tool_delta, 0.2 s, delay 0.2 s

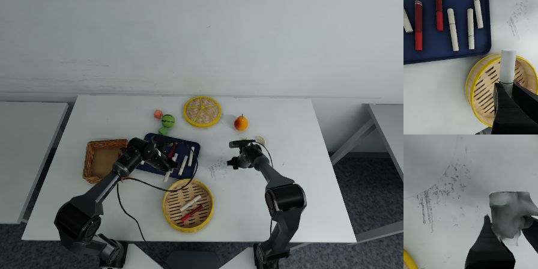R 193 984 466, -5 98 21, 99 2 13, 44. L -116 847 389, 30 94 14, 92 -24 -32, 14. Camera 1045, 1 84 54, 100 -2 0

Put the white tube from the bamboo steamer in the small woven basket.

R536490478505528505456 L526484475495503482486
